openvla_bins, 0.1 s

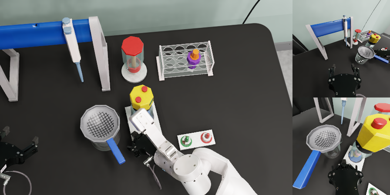R -30 106 994, -53 -27 80, 73 -63 27, 0. L -305 96 859, 28 -55 78, 94 31 -13, 70. Camera 1007, 0 -39 -92

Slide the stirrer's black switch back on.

134 126 129 128 128 128 0 128 128 128 128 128 128 255
